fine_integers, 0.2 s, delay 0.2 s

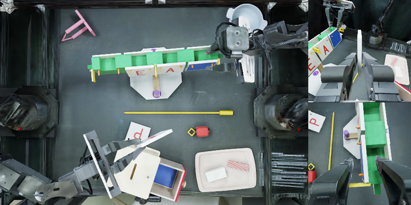R 138 -147 283, -6 70 -71, 100 6 -2, 32. L -77 33 342, 39 -86 -32, -91 -42 2, 7. Camera 4 -9 862, 4 1 -100, 0 -100 -1
13833,-14720,28253,-17082,-17917,-6790,3172,-7655,3254,34189,18120,-11344,12759,694

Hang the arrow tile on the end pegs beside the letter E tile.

10546,-13628,30825,-19377,-13123,-4543,3210,-7655,3254,34190,18120,-11344,12759,0
